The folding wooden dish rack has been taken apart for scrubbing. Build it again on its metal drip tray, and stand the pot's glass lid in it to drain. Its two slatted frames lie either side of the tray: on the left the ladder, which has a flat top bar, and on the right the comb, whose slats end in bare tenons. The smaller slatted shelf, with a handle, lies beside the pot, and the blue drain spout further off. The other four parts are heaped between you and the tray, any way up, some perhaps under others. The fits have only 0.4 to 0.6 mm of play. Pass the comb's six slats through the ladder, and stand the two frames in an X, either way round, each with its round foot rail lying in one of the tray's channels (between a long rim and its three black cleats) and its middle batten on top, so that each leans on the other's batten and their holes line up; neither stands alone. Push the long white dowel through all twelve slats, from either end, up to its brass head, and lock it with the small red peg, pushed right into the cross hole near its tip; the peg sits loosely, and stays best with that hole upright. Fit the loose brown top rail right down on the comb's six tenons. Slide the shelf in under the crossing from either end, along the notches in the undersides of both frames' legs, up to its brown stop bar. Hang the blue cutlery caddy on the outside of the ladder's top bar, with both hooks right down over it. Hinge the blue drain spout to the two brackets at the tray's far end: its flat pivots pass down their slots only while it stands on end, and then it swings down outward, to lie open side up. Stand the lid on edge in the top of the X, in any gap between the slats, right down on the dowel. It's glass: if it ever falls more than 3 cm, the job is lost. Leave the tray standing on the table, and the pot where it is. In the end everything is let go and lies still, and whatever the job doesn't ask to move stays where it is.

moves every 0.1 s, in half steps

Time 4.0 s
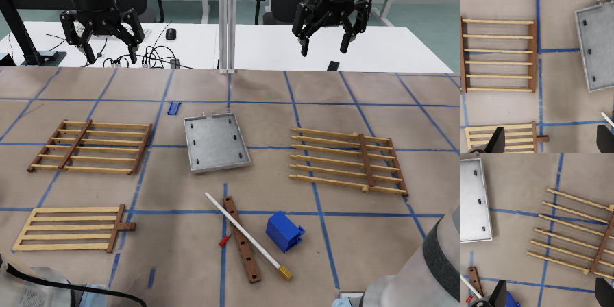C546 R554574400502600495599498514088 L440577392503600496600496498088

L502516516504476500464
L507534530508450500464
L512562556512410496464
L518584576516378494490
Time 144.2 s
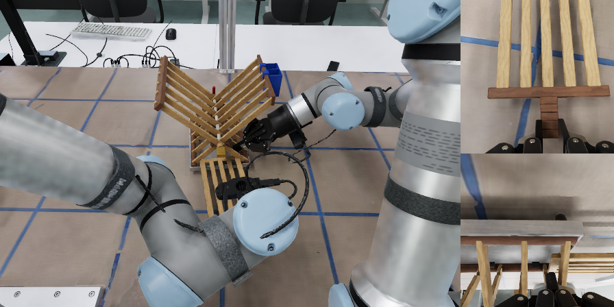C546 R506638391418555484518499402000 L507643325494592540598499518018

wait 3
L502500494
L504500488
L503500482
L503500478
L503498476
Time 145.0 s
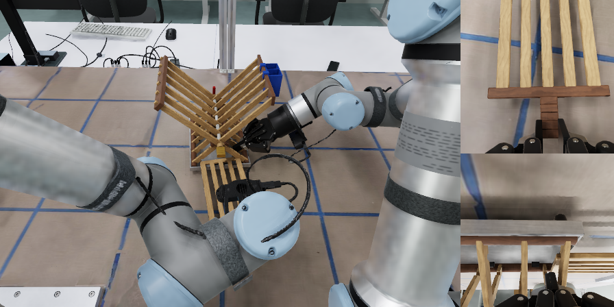C546 R506638391418555484518499402000 L508643323494592539598499518018

L503498476
L503498482
L502498488
L502498492
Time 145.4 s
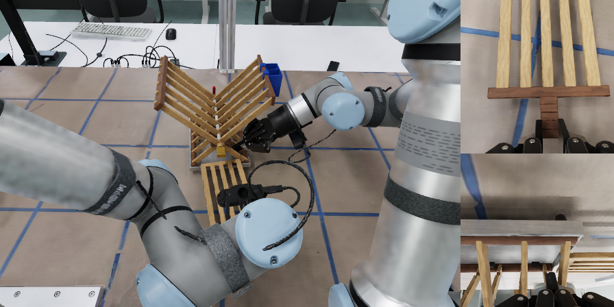C546 R506638391418555484518499402000 L508643321494592539598499518018

L502498496
hold
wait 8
L494500500500502502490
L488502500500504502490
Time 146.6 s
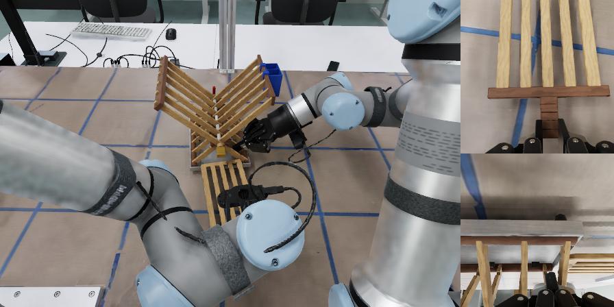C546 R506638391418555484518499402000 L508643320494592540598499518018

L484502498500506502490
L478504499500508502490
L478502499500508500490
L478502499500508500490
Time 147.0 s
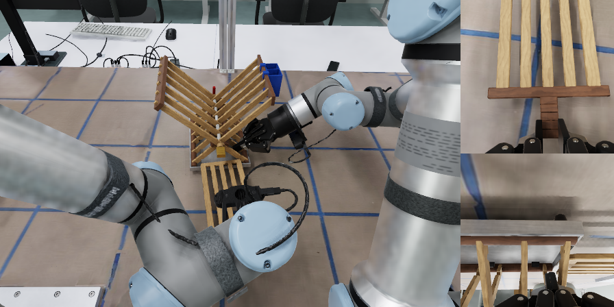C546 R506638391418555484518499402000 L506643320495592540599499515018

L478502499500508500490
L478504499500508500490
L478504499500508500490
L478504499500508500490
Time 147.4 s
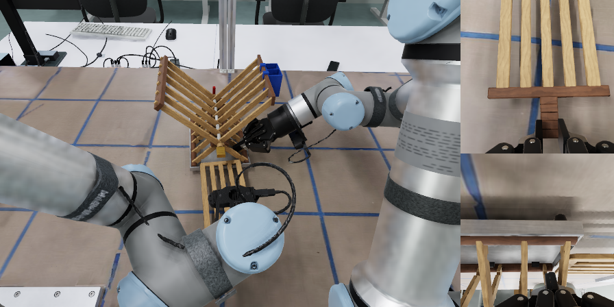C546 R506638391418555484518499402000 L504643320496591540599499512018

L482502499
L488502498
L492502498
L496502500
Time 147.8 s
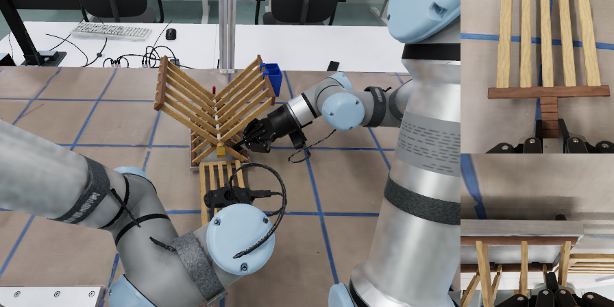C546 R506638391418555484518499402000 L502643320497591540600499510018

L498502504
L498502506
L498502510
L498502512
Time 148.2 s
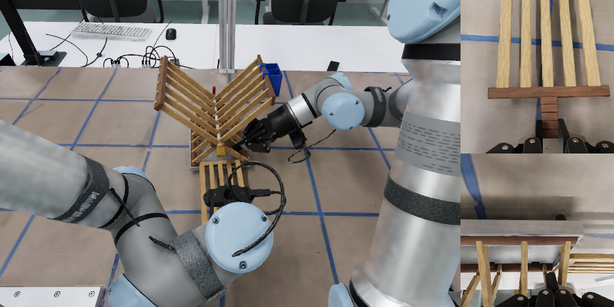C546 R506638391418555484518499402000 L502643321497591540600499509018

L498500510
L498498506
L498496504
L500496502
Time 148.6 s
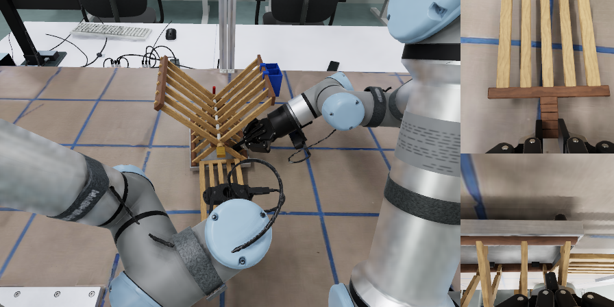C546 R506638391418555484518499402000 L502643322497591540600499509018

L504494502
L506496502
L508498502
L508498502
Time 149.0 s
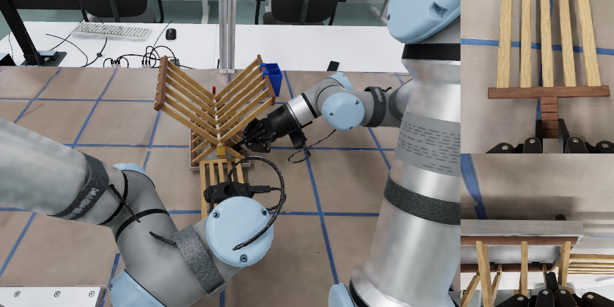C546 R506638391418555484518499402000 L502642322497591540600499509018

L506500506
L502500508
L500502510
L498502510498500502490
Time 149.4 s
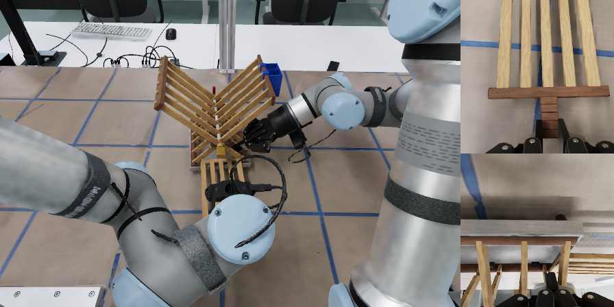C546 R506638391418555484518499402000 L503642323497591540600499509018

L500504512
L500504512
L498504512
L498504512
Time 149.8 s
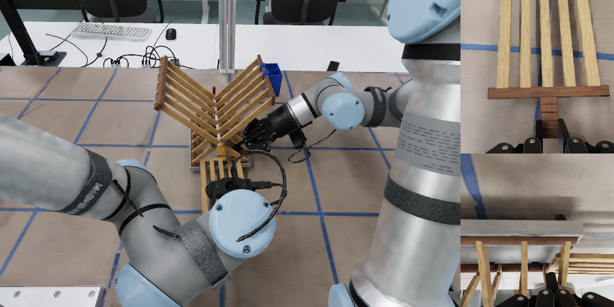C546 R506638391418555484518499402000 L503642324496592540600500509018

L498504508
L500504506
L500502504
hold
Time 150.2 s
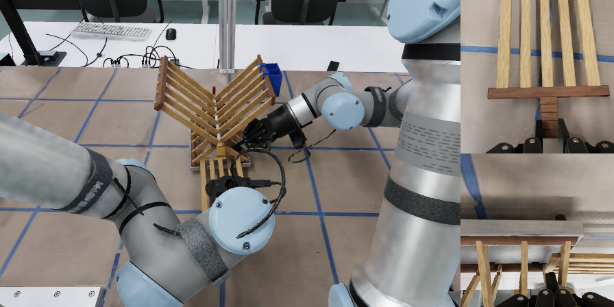C546 R506638391418555484518499402000 L502642325496592540600500509018

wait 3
L500506506502500500490
L498512514504500500490
L497512524
L495512534506500500490
L493508546
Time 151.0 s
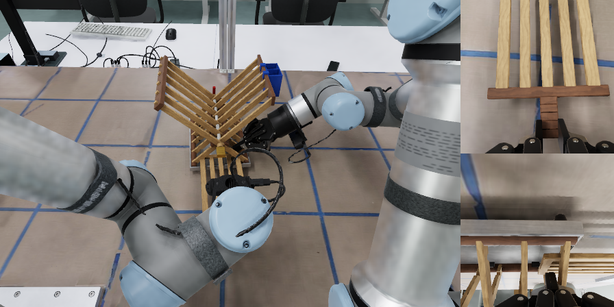C546 R506638391418555484518499402000 L502644328496591541600500509018

L492506554
L492504562
L492500566
L494500568
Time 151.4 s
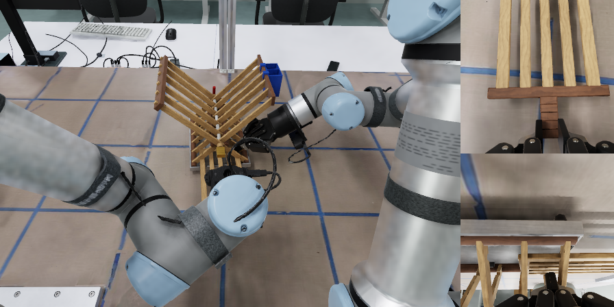C546 R506638391418555484518499402000 L501644335496591542600500509018

L492498570
L492498570
L492498570
L492500570
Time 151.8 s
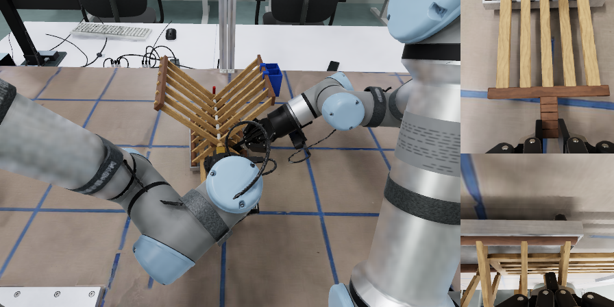C546 R506638391418555484518499402000 L501644343496591542600500509018

L494500570
L494500570
L494498570
L492498574
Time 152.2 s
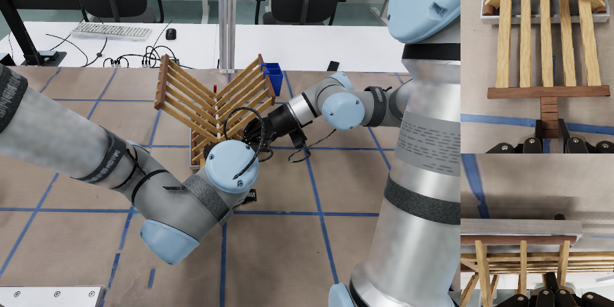C546 R506638392418555485518500402000 L500645350496591542600500509019

L500500500
R498502496 L500500500500500500490
R498502496 L502500486
R498502496 L500500484
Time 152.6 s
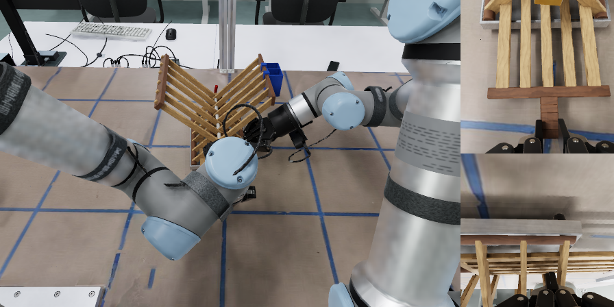C546 R506638392418555485518500402000 L500645352496591542600500509018

L500500486
L498500488
L498500492
L498500494
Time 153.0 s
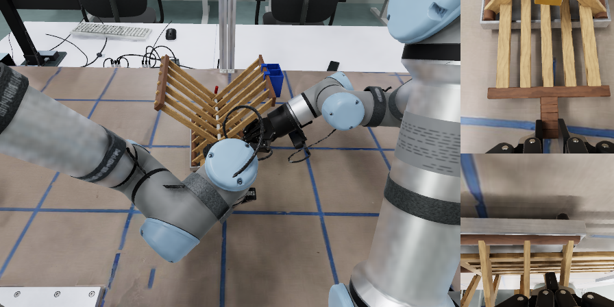C546 R506638392418555485518500402000 L500645351496591542600500509018

L498500494
L500500496
L500500496
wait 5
R502500496 L498498498
R502500492 L498498498498502500490
R502500492 L498496496
R502500494 L498494496496502500490
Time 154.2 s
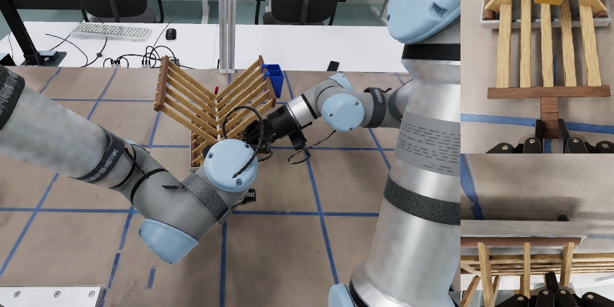C546 R506639391418555484518499402000 L499644350496591541600500509018

L498496498
L498496500
hold
L500498504
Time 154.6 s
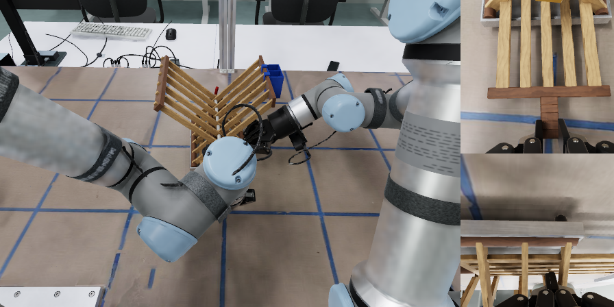C546 R506639390418555484518499402000 L499644349496592540600500508018

L500498504
L500498504
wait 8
L500500504
L498500510
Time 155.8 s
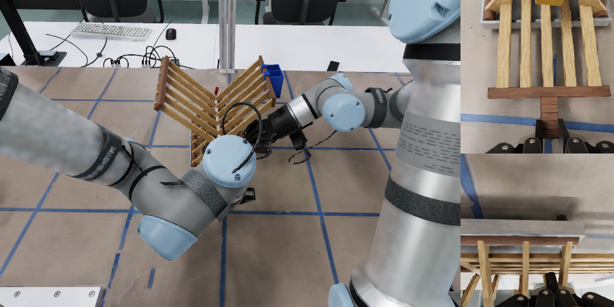C546 R506638391418555485518500402000 L499644350497592540600500508018

L498500516
L499500520
L499502524
L499502526
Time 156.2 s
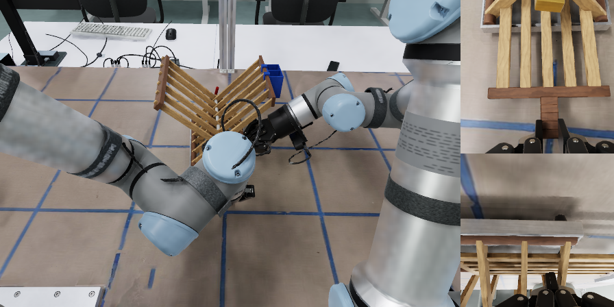C546 R506638391418555485518500402000 L499644352497592540600500508018

L497502528
L497502530
L497502532
L497502532
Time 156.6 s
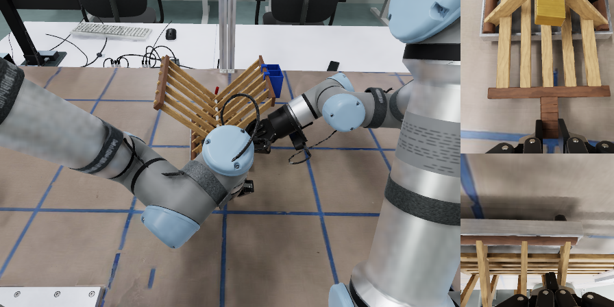C546 R506638391418555485518500402000 L499644355496592540600500508018

L497502532
L499502532
L499502532
L499502532
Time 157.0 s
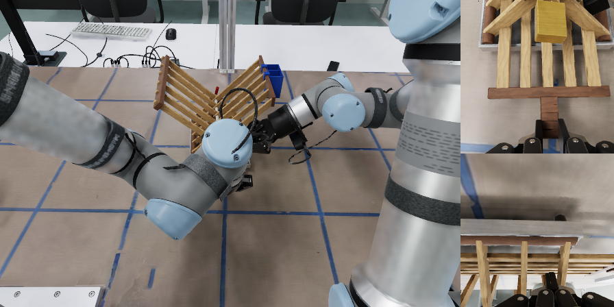C546 R506638391418555485518500402000 L498644359496592540600500508018

L499502532
L497502532
L497502532
L497502532
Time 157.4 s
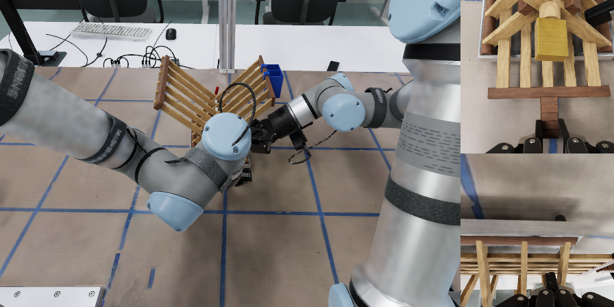C546 R506638391418555485518500402000 L498644363496592540600500508018

L497502532
L499502532
L499502532
L499502532
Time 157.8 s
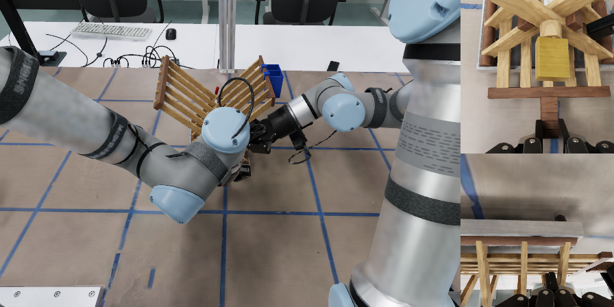C546 R506638391418555485518500402000 L498644367496592540600500508018

L499502532
L499502532
L499502532
L499502532
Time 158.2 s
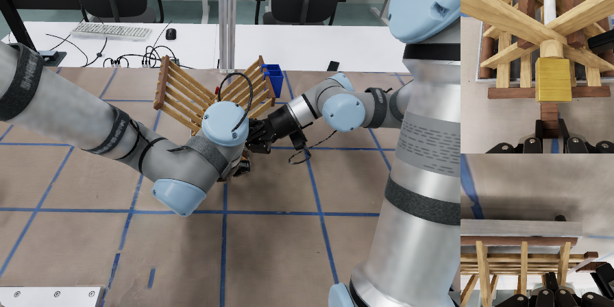C546 R506638391418555485518500402000 L497644370496592540600500508018

L499502530
L499502528
L499502520
L498502514
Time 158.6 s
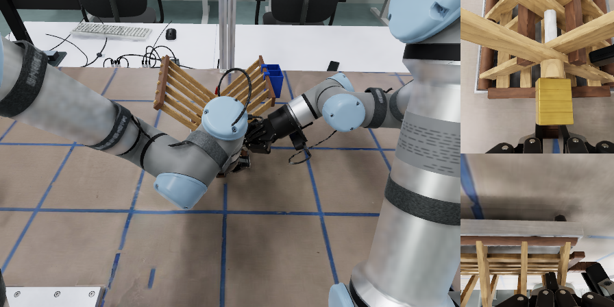C546 R506638391418555485518500402000 L497644374496592540600500508018

L500502508
L500502504
hold
hold
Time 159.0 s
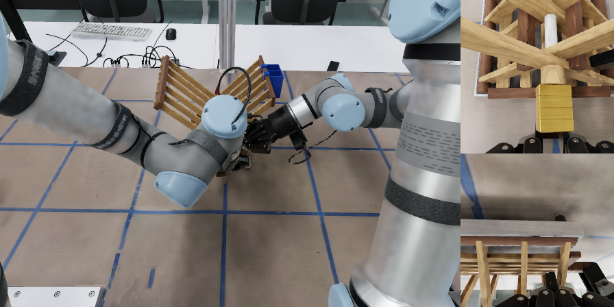C546 R506638391418555485518499402000 L497644374496592540600500508018

hold
hold
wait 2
R504496508 L500500498500500500516
R508492516 L500500498500500500516
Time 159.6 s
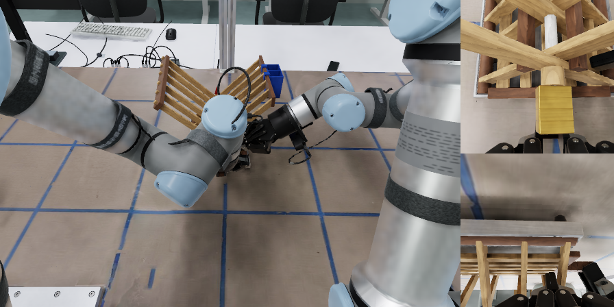C546 R506638391418555484518499402000 L497644374497592540600500508018

R533476519 L500500498500500500516
R557460522 L500498498500500500516
R588440514 L500498498500500500514
R612424507 L498498496
